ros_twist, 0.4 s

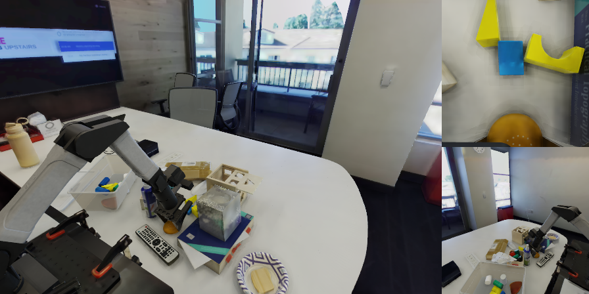R 428 -68 17, 34 -6 -94, -7 -100 3, 69. Camera -14 -529 654, 79 43 -44, 48 -88 0

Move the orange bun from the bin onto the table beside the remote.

twist: {linear: {x: -0.001, y: 0.000, z: -0.004}, angular: {x: 0.00, y: 0.01, z: 0.00}}
gripper: {position: 0.074}
